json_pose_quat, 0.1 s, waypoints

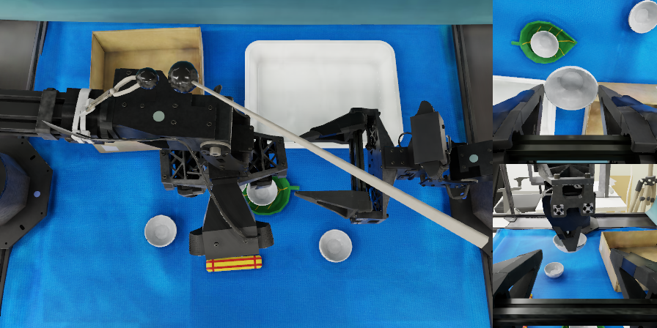R -3 -73 234, 0 100 -3, 100 0 -1, 70. L -14 33 206, 0 0 -100, -13 99 0, 55. Camera -167 5 798, 28 0 -96, 2 -100 0
{"right": {"position": [-0.003, -0.073, 0.234], "rotation": [0.495, -0.510, -0.504, -0.490], "gripper": 0.070}, "left": {"position": [-0.014, 0.033, 0.206], "rotation": [0.001, -0.064, 0.998, -0.001], "gripper": 0.055}}

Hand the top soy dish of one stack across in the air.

{"right": {"position": [-0.001, -0.065, 0.240], "rotation": [0.499, -0.506, -0.496, -0.498]}, "left": {"position": [-0.006, 0.015, 0.212], "rotation": [0.001, -0.039, 0.999, 0.002], "gripper": 0.015}}
